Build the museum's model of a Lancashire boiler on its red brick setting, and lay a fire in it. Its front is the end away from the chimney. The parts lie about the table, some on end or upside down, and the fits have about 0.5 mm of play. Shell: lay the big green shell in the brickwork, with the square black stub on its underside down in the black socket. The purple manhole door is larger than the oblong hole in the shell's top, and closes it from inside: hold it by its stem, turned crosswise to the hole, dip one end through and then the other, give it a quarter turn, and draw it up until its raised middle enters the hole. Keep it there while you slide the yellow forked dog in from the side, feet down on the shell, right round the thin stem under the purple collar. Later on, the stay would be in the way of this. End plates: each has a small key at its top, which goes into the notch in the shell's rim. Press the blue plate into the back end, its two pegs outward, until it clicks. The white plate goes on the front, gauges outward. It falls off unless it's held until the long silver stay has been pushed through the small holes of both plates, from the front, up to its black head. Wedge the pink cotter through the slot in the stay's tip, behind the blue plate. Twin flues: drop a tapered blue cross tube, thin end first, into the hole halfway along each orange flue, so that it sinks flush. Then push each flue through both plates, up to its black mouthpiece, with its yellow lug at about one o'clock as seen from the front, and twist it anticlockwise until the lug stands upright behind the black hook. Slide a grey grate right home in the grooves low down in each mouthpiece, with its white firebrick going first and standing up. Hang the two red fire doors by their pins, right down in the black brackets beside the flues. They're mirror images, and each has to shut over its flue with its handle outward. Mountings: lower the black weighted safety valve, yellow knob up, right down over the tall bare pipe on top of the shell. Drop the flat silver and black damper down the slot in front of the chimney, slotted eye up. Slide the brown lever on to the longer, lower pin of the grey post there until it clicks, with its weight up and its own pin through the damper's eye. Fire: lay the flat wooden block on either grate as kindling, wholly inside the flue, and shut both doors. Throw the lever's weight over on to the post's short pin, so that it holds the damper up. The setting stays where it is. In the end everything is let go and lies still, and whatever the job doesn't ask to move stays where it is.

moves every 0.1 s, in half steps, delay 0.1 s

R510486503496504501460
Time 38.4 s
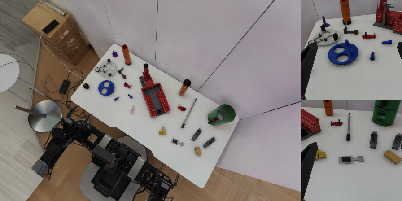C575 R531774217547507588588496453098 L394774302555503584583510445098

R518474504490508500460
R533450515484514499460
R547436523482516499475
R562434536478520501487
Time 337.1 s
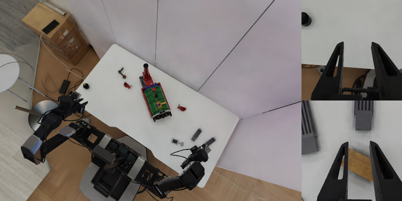C575 R591819246555573541560500420026 L397767317531574560588501453035

R508514497
R500508500
R499504498
hold
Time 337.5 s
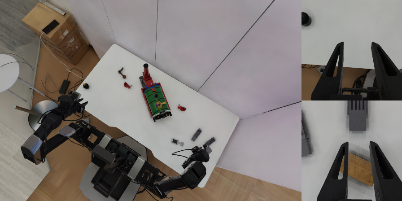C575 R592821245555574539558500419026 L397767317531574560588501453035

hold
R505514506501502502521
R512526513501502502521
R520536517498500501513
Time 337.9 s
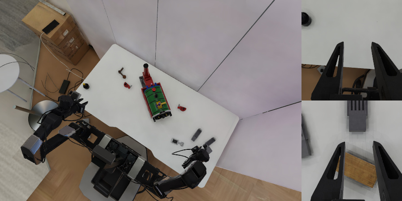C575 R593822245555574539557501418039 L397767317531574560588501453035

R523536518
R522530516
R518526511
R516520511
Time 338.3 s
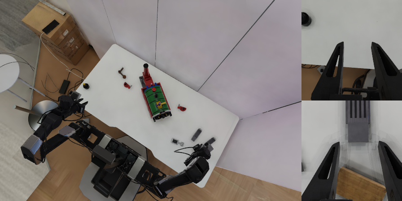C575 R597828248555574539557501418046 L397767317531574560588501453035

R513516511
R510512507
R506508505
R502504503
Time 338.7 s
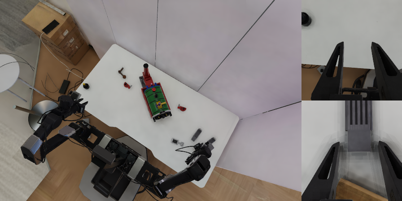C575 R599831250555574539557501418046 L397767317531574560588501453035

hold
hold
hold
R500500500500500500460
R501500502500500500460
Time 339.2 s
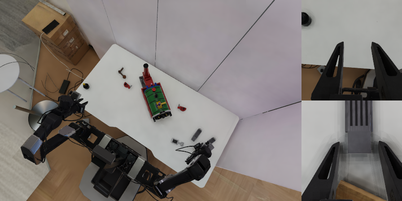C575 R599831250555574539557501418039 L397767317531574560588501453035

R500500500500500500468
R500500500500500500477
R500500500500500500477
R500500500500500500477
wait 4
R500484503 L514502512504508505505
R501470504502498499490 L528502524507520510505
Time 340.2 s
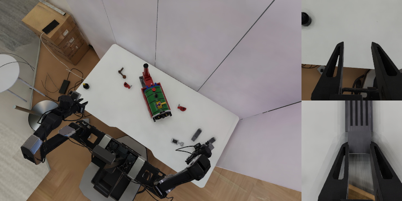C575 R599831250555574539557501418024 L397767318531574560588501453035

R489460513502490499490 L556504538513536518500
R482458523502482499490 L573506548517546523500
R457460536500468503490 L592510547522554526500
R440460547499456506490 L598512545523554525500
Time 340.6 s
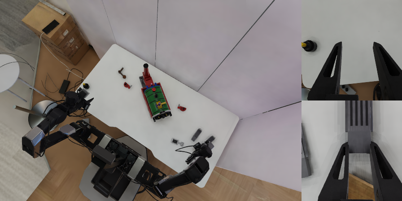C575 R596826252550575543564501423024 L408766326537570560572519433039

R425462550501448504490 L605516534525554524500
R421464548502446503490 L607522528525552524500
R410472544501444502490 L612526517528554524500
R402476540501442502490 L613528511528552524500
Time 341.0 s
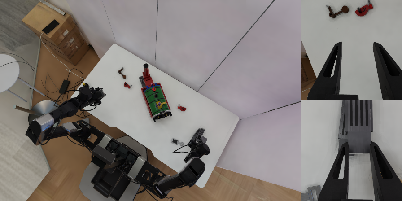C575 R581820261529577557587503451024 L428768333548566558539543419039

R397480536502440499490 L613532498528552521500
R395484530502440499490 L614536493530550520500
R393486524503440498490 L613540481531550519500
R392486522505440496490 L613546471531550519500
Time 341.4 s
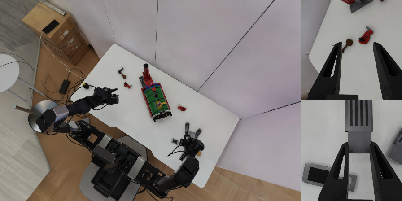C575 R562816268504576565600502491024 L449773333559561553502565424039

R393488527506444495490 L609548459532548516500
R395488533509446496490 L606550454532548516500
R423494530506464498490 L600554444535548517500
R453502524501480502490 L595556437533546515500
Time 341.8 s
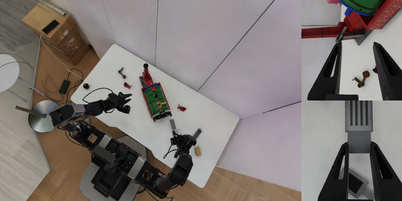C575 R542814274482573566596499528024 L470780326569556546471580447039

R479504518500492500490 L591558425534546512500
R492502513 L586560421537544513500
R498500507 L577562413537544510500
R501498504 L571566408537544510500
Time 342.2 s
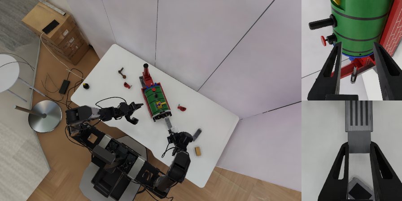C575 R537815276478573564594499534024 L487790313578551537453586481039

L562566402536542508500
L556568397536542508500
L546566397536540505500
L536564401535538504500
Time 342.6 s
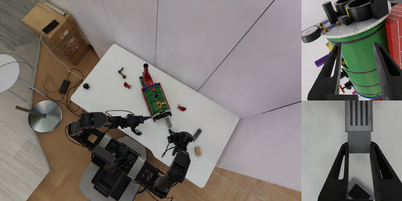C575 R538815277478573564594499534024 L499800295585546526449584519039

L521548425524526502500
L512536449514516502500
L505514474507510500500
L503500488504504499500
